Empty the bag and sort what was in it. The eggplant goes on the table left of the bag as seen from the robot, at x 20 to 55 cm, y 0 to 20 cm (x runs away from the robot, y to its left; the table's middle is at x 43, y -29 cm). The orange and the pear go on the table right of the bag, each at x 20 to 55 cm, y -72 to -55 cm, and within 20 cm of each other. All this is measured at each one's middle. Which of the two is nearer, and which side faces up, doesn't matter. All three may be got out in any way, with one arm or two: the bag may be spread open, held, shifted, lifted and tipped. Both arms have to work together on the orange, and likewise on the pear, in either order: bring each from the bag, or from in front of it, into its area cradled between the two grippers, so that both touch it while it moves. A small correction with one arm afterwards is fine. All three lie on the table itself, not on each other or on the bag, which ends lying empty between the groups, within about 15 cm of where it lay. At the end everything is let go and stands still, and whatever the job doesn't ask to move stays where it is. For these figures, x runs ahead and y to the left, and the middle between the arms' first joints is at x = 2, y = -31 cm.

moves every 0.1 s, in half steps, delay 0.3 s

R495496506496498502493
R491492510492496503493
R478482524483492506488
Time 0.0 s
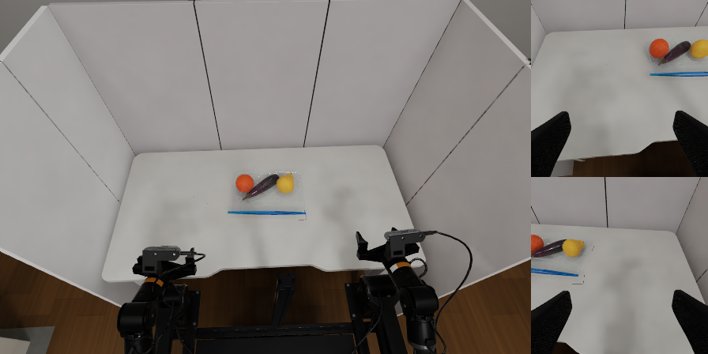C555 R585694332492543590600500509100 L438700323502554584600502497100

R467472535478490509492
R457466550472486512488
R452464561469484513492
R461472551476486511500
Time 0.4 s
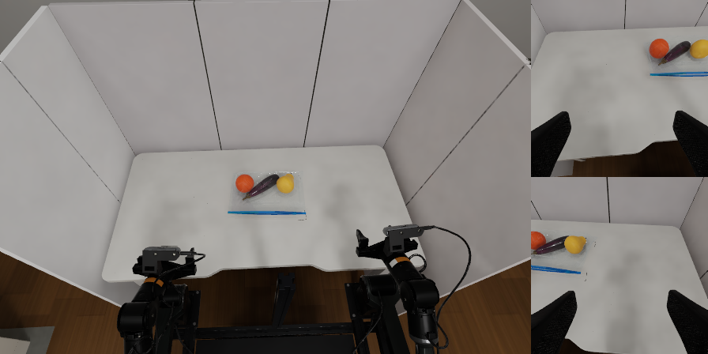C555 R583693334490549587599502510088 L438700323502554584600502497100

R463478555478488512492
R463482564477488514492
R463484564477488514495
R463488569477488514492
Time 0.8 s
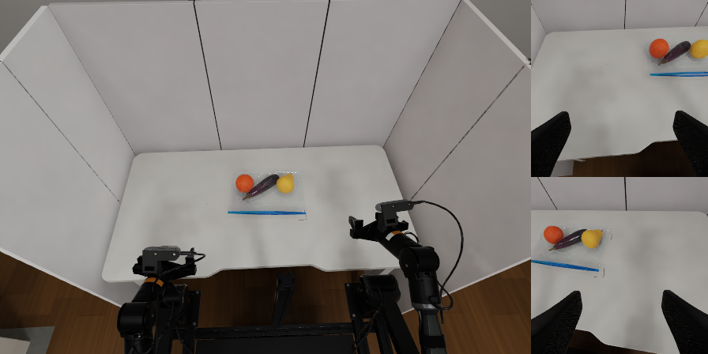C555 R577688343480561576598512516077 L438700323502554584600502497100

R465494574475488515492
R465498579477490517500
R467506581477490517492
R469510581479492516493
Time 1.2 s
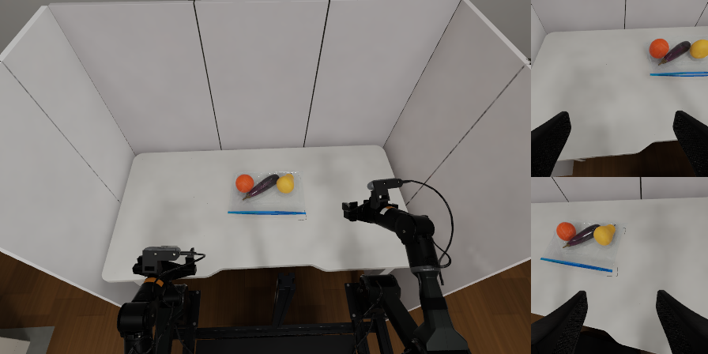C555 R571686354470570565595522520066 L438700323502554584600502497100

R469514581479492516500
R478510556486494512500
R480514557486494512493
R480520563485494513493
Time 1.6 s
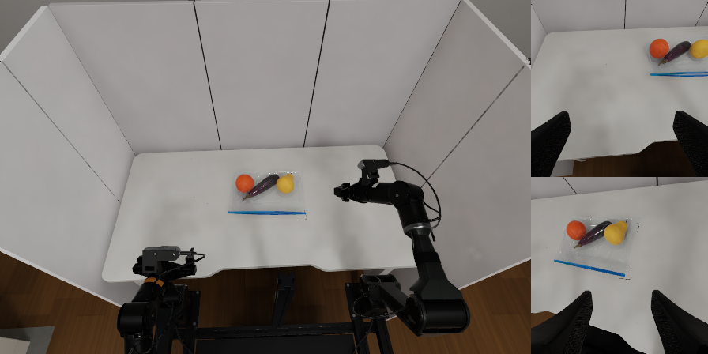C555 R565689370460576551591535520058 L438700323502554584600502497100

R478528575482494516500
R484520556488496513500
R485524554488496513495
R484530559488496513495
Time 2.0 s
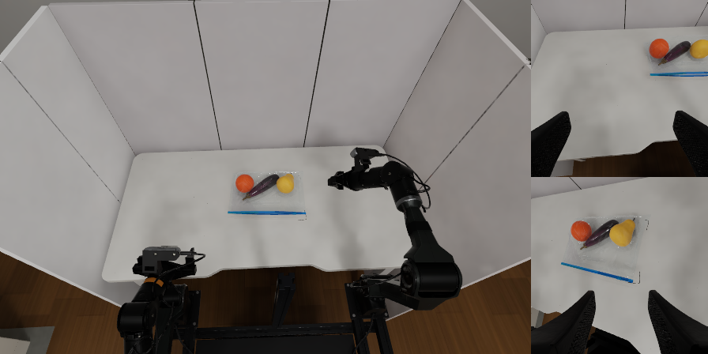C555 R563692379454577544589542518052 L438700323502554584600502497100

R482540570485496516500
R485530552489498512500
R486532550491498513500
R488538554489498515500
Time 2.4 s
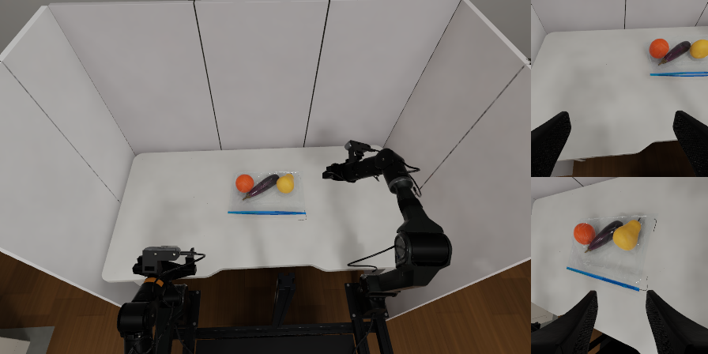C555 R560698389448577536585550515048 L438700323502554584600502497100

R486548563488498516500
R489536547491498513500
R490538543491498513500
R491544549492500514500
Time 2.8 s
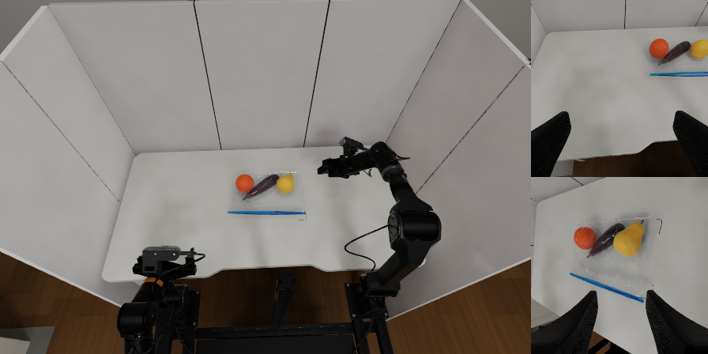C555 R558706398442576530581557511048 L438700323502554584600502497100

R490556556489500517500
R493542540492500512500
R493544537492500512500
R493550540492500514500
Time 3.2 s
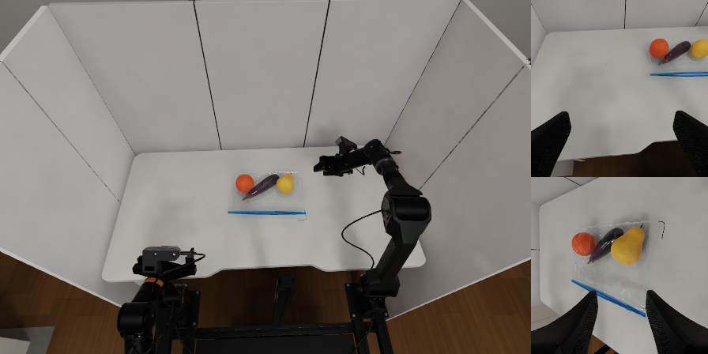C555 R556716407436573525576565505048 L438700323502554584600502497100

R491562546491500516500
R494548533493500513500
R494548530493500513500
R494552533493502513500
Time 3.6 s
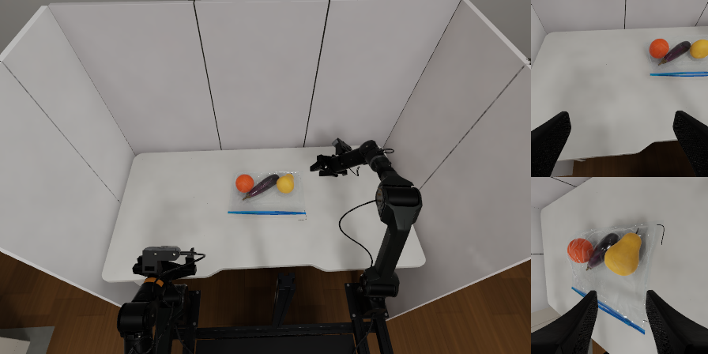C555 R555725412433571522572569501048 L438700323502554584600502497100

R494560536492502514500
R495548526493502513500
R497540521495500512500
R497532519496500510500
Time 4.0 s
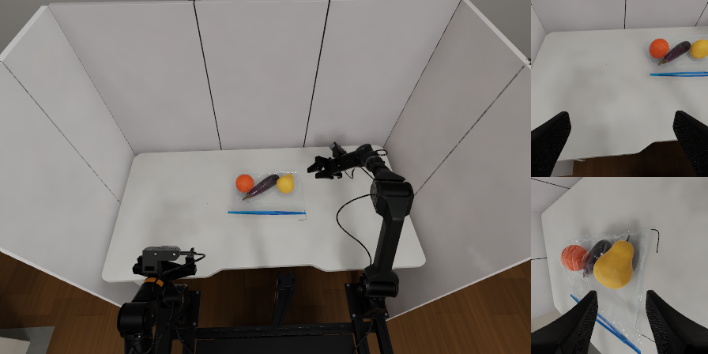C555 R554737418428567519567574495048 L438700323502554584600502497100

R498530517498500509500
R498526514498500509500
R499520513499500507500
R499512510502500507500
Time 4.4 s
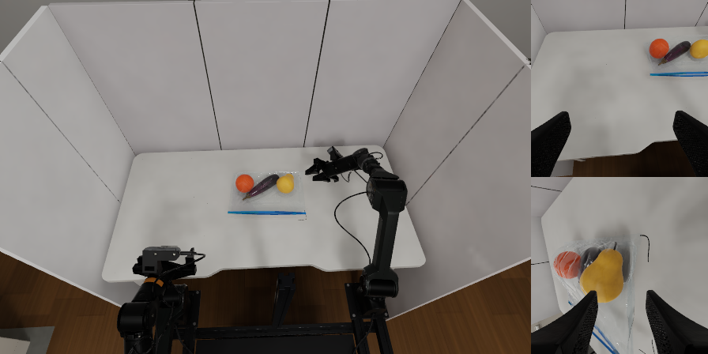C555 R553745421426565517564576490048 L438700323502554584600502497100

R500508508502500507500
R500506508500500506500
R500508508
R500510508500500506500
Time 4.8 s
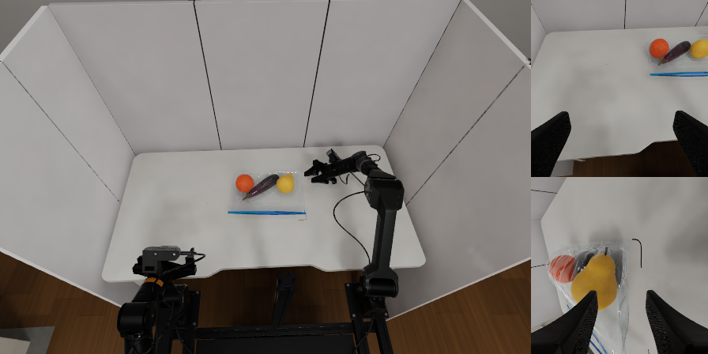C555 R553749422424563516562578488048 L438700323502554584600502497100

R500506506
R500500506
R502494504
R502492504
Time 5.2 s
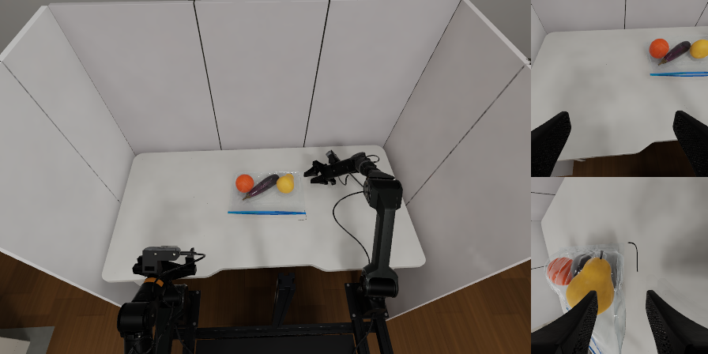C555 R553752423423562516561578487048 L438700323502554584600502497100

R500492503
R500492503
R500492503
R501492501
R501492501
R501494501
R501494501
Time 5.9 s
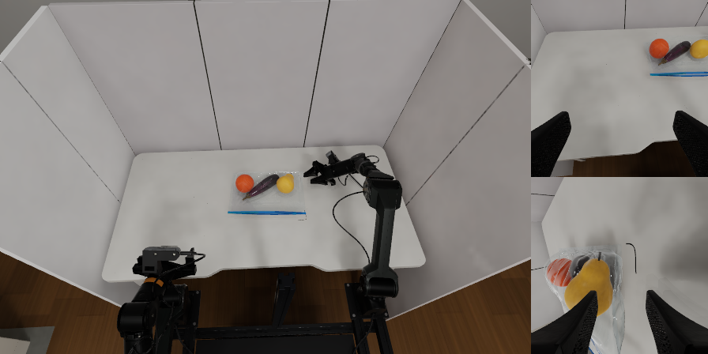C555 R553752423423562517560579487048 L438700323502554584600502497100

R501494501
R500496503
R500496503
hold
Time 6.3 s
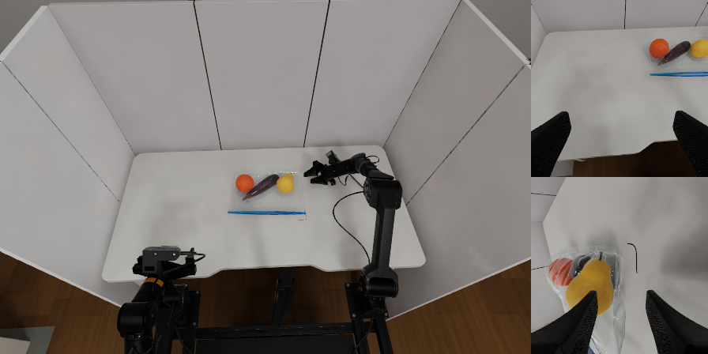C555 R553752423423561517560579487048 L438700323502554584600502497100

hold
hold
R494504503500498500481
R492508506500498500481
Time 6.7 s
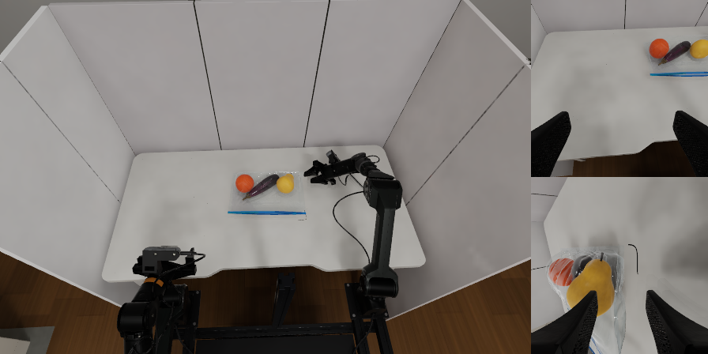C555 R553751423423561517560579488048 L438700323502554584600502497100

R481516512500500500487
R472522512
R473518508
R473514508
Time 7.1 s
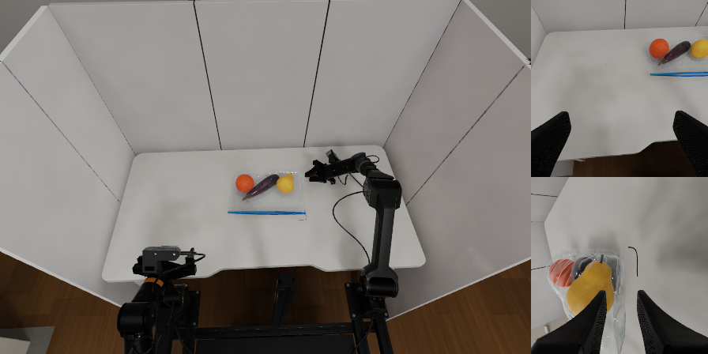C555 R553752425422561517560579488028 L438700323502554584600502497100

R475510510
R479508511
R481508509500502500494
R482508508499502499494
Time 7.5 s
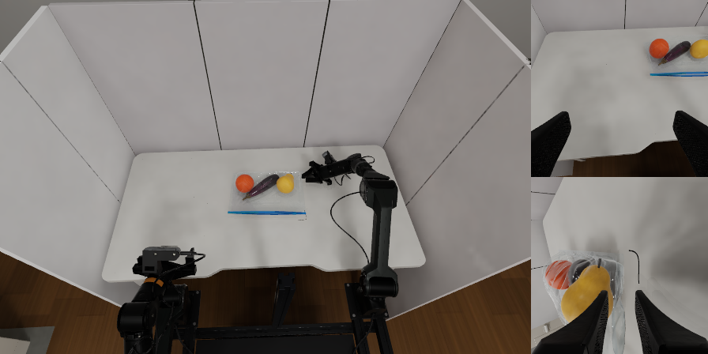C555 R549755425422560516559580489026 L438700323502554584600502497100

R485506505499502499492
R486506503499502499495
R487506502499502499493
R490506502499502499495
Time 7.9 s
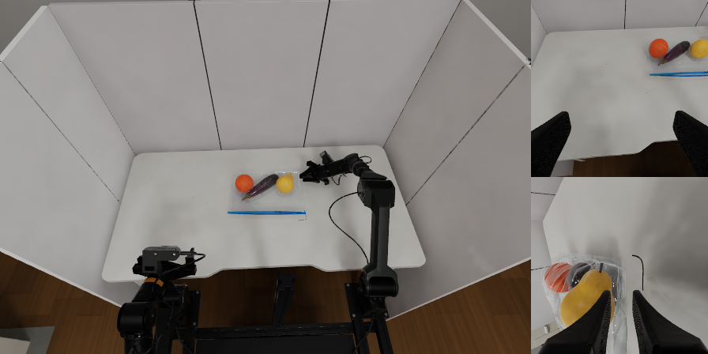C555 R547756426422560516559580489020 L438700323502554584600502497100

R490508502500502497494
R490510502
R489510500500502497489
R489512500500502497489
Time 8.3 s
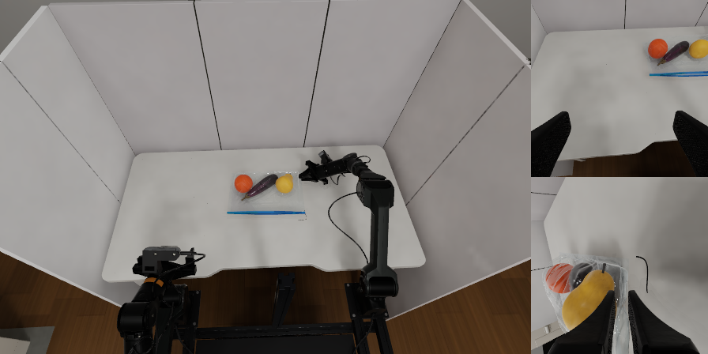C555 R546755427422560516559580489012 L438700323502554584600502497100

R492512500500502497490
R492512500500502497491
R493512499498502496491
R493512499
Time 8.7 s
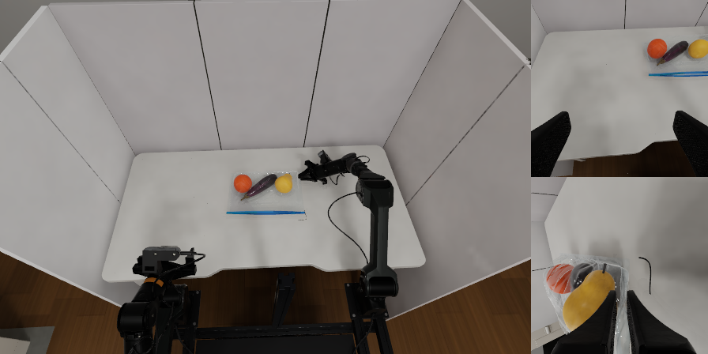C555 R545755427421560516559580489010 L438700323502554584600502497100

R496512499
R496512499
R496512499
R496512499
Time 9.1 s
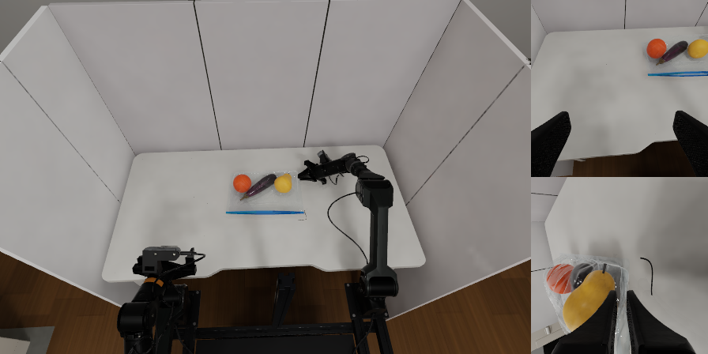C555 R544755427421560516559580488009 L438700323502554584600502497100

R496512499
R497512497
R497510497
R500510497
R503510497
R503510497
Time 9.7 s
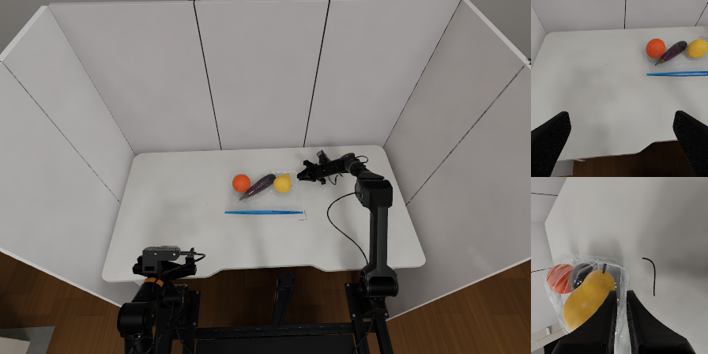C555 R543755427421560516558580488009 L438700323502554584600502497100

R503510497
R503508497
R503508497
R503508497
R503508497
R503508497
R503502497
R503494497503498497491
R501476499505498494491
R501458499510498493491
R500436500512498490491
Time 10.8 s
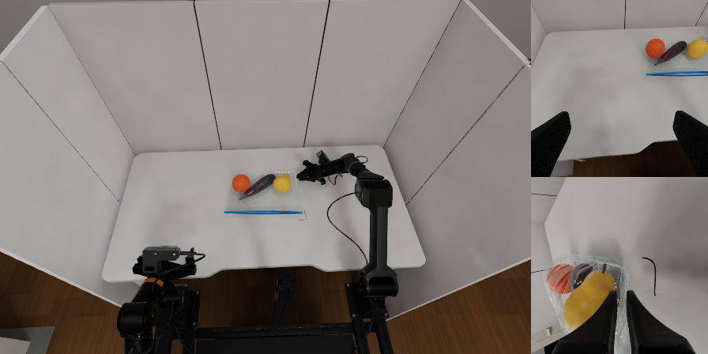C555 R543755427422560517559580487009 L438700323502554584600502497100

R501420501515498489491
R503408503516498488491
R501402501516498488491
R498392496518498487491
